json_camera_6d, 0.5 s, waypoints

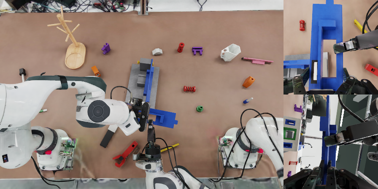R 44 136 823, -7 -100 6, -16 -5 -99, 9. L -6 97 834, 38 12 91, -18 98 -6, 75. Camera 1039, 0 -34 -94
{"right": {"position": [0.044, 0.136, 0.823], "rotation": [-0.984, 0.078, 0.158, -0.161, -0.047, -0.986], "gripper": 0.009}, "left": {"position": [-0.006, 0.097, 0.834], "rotation": [0.905, 0.145, -0.400, -0.182, 0.982, -0.056], "gripper": 0.075}}

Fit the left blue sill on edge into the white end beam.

{"right": {"position": [0.044, 0.136, 0.823], "rotation": [-0.986, 0.082, 0.148, -0.153, -0.059, -0.986], "gripper": 0.000}, "left": {"position": [-0.017, 0.093, 0.807], "rotation": [0.905, 0.147, -0.398, -0.181, 0.982, -0.050], "gripper": 0.085}}
